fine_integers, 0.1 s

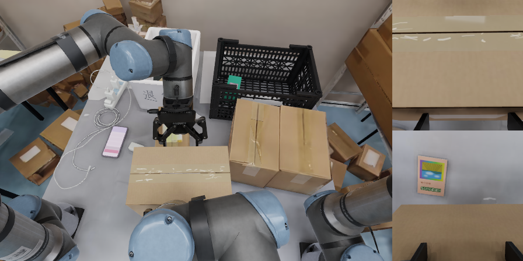R 57 7 325, 30 4 -95, -16 99 -1, 87. L 222 35 328, -55 -9 -83, -16 99 -1, 88. Camera -42 -47 902, 51 7 -86, 14 -99 0
5713,705,32496,-2274,28305,224,8717,22159,3468,32761,1983,-25488,700,8760

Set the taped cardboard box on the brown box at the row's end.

6680,-322,34402,-2619,28179,395,8736,22522,2677,34468,2316,-25354,781,8760
